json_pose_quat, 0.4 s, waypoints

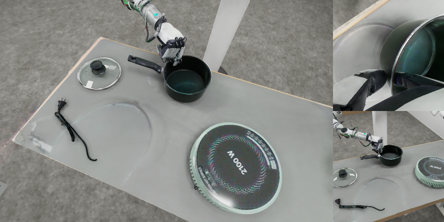R 320 25 72, 31 24 -92, 75 53 39, 4, tips -5 54 156, -4 83 158, -13 67 90, -30 69 81, -48 69 74. Camera 802 -5 559, -46 1 -89, -2 100 2
{"arm": {"position": [0.320, 0.025, 0.072], "rotation": [0.082, 0.448, 0.871, 0.181], "gripper": 0.004, "thumb": [-0.005, 0.054, 0.156], "index": [-0.004, 0.083, 0.158], "middle": [-0.013, 0.067, 0.090], "ring": [-0.030, 0.069, 0.081], "little": [-0.048, 0.069, 0.074]}}

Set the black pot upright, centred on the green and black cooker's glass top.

{"arm": {"position": [0.356, 0.044, 0.118], "rotation": [0.097, 0.445, 0.871, 0.183], "gripper": 0.000}}
